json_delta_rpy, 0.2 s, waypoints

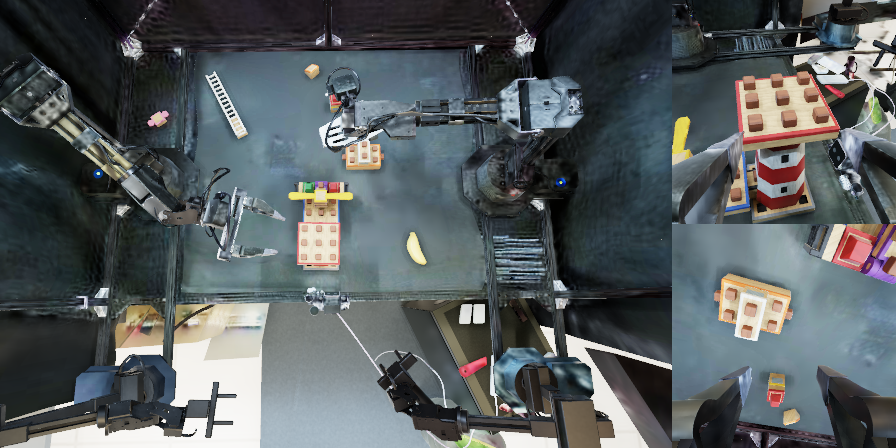R 65 -48 165, 23 6 -97, -27 96 0, 54. L -180 117 231, -21 -95 -22, -98 20 6, 65. Camera -310 -5 1035, 19 -1 -98, -1 -100 1

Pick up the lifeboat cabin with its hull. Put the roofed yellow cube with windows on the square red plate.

{"right": {"position": {"x": 28.7, "y": -18.1, "z": -0.7}, "rotation": {"roll": 2.1, "pitch": -0.9, "yaw": -7.3}}, "left": {"position": {"x": -3.9, "y": -3.1, "z": 3.5}, "rotation": {"roll": -0.4, "pitch": -0.1, "yaw": -0.2}}}
